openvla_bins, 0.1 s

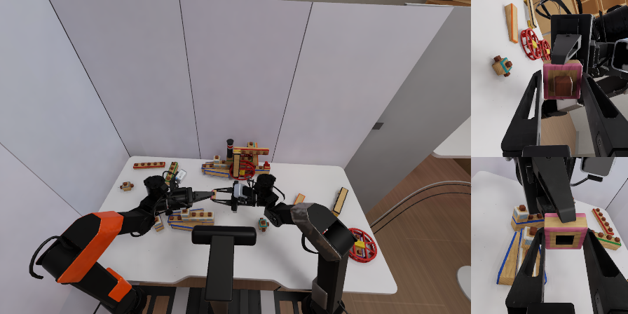R -74 138 698, -100 -5 6, 7 -91 42, 30. L -87 134 693, 95 -9 28, 23 -38 -89, 33. Camera 808, 4 -69 -72

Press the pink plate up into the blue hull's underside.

128 128 128 128 128 128 0 127 128 128 129 128 128 141
